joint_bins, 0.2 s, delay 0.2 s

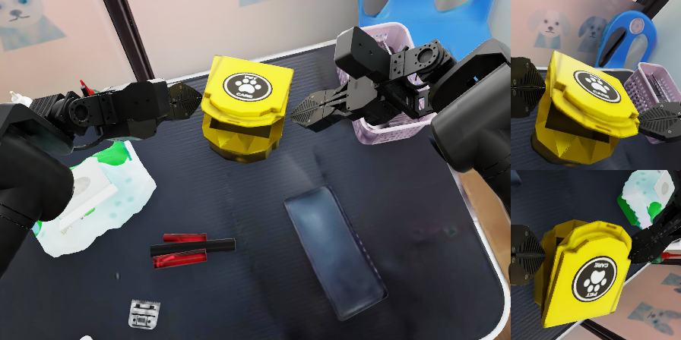R joints -21 -39 23 -104 -3 43 63, 503 -145 97, 22 62 -75, 94 -34 0, 0. L joints -39 31 -45 -84 -12 11 -47, 571 27 98, 43 -62 -66, -85 -2 -53, 0. Camera 142 -1 827, 36 -7 -93, -19 -98 0

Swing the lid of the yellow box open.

122 133 132 129 130 132 128 0 128 125 127 123 126 135 128 0
